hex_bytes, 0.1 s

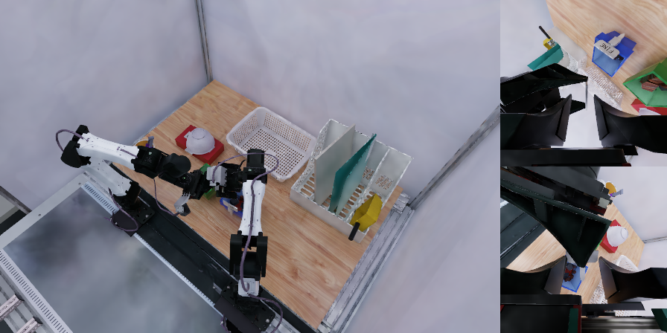R -106 1002 594, -82 50 28, 4 -43 90, 65. L -125 999 587, 76 64 -7, -57 72 39, 42. Camera 1235, 0 84 55, 100 0 0

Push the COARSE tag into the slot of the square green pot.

800800800800800800B737FB8038187F77FB7FE8E7
